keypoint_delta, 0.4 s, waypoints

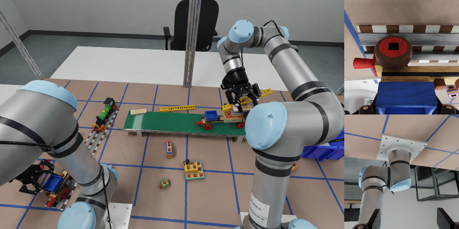R 321 521 505, 27 48 -83, 96 -3 29, 73. L -515 796 303, 66 74 -12, 19 0 98, 64. Camera 897, 1 74 67, 100 -1 0

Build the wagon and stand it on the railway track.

R500500500505500501496500499 L502510500493500465506500534
